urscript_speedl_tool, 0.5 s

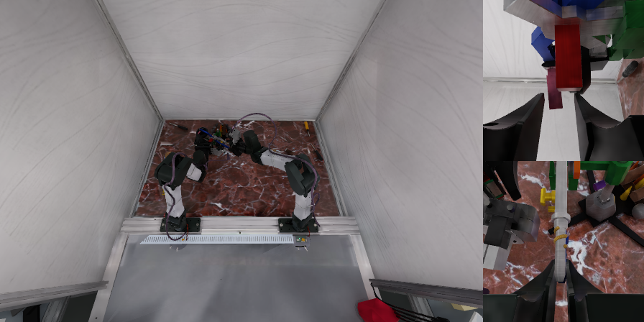R -54 830 580, -78 39 49, 51 -5 86, 8. L -232 804 635, 0 -6 100, -4 100 6, 28. Camera 964, 1 86 51, 100 -1 0

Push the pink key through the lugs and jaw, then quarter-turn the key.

speedl(in_tool([0.000, 0.000, 0.000, 0.00, 0.00, 0.00]), a=5) # right
rq_move(255) # right
speedl(in_tool([0.000, 0.001, 0.001, 0.00, -0.01, -0.01]), a=5) # left
rq_move(174) # left
